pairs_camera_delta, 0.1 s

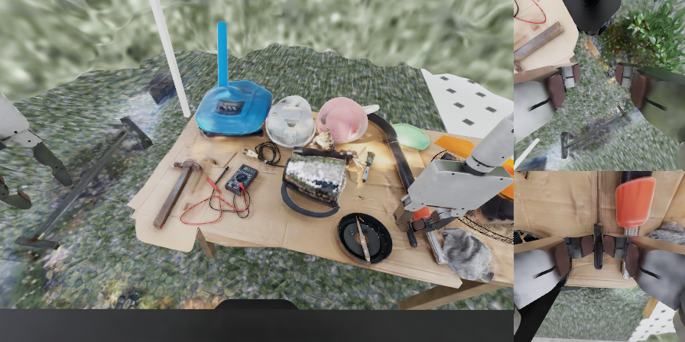R 478 180 701, 1 66 75, 98 14 -13, 19. L -546 53 576, 16 73 66, -69 56 -46, 83. Base. Head 0 50. Camera 1373, 0 -64 -77

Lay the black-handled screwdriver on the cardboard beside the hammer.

R: position x=+0 y=-6 z=-8 rotation rx=+0.0 ry=-0.1 rz=-0.1 grip=-1 | L: position x=+0 y=+0 z=+0 rotation rx=+0.0 ry=+0.1 rz=+0.1 grip=-1 | base forward=+0 left=+0 turn_left=+0.0 | head pan=+0.1 tilt=+0.0
